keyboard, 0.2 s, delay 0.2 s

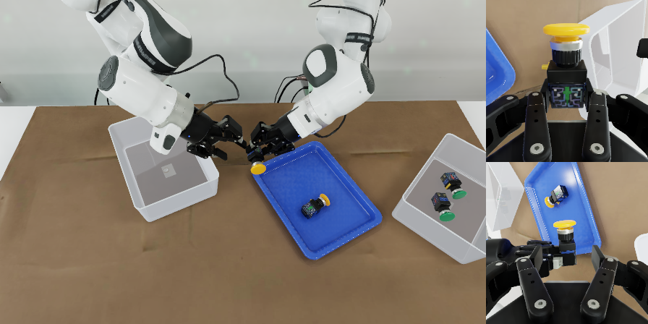R -10 651 486, 68 74 4, -73 68 -5, 64. L 45 716 531, -69 72 -6, -72 -69 -6, 39. Camera 874, 2 82 57, 100 -2 0

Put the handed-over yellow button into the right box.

L> x39
